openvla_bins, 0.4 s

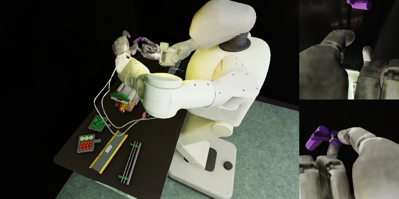R -62 -369 948, -55 -82 -14, 80 -57 20, 6, tips -27 -90 193, -24 -99 193, -15 -76 100, 4 -80 92, 22 -87 79. L -96 -324 839, 32 -51 80, -73 -67 -13, 27, tips -33 87 194, -32 120 193, -12 79 98, 5 80 91, 24 86 80. Camera 863, 0 -65 -76

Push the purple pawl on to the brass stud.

128 128 128 128 128 128 0 128 128 128 128 128 128 128 128 128 128 128 128 128 128 128 131 125 138 131 116 145 76 128 128 128 128 128 128 128 128 128 128 128 128 128 128 128
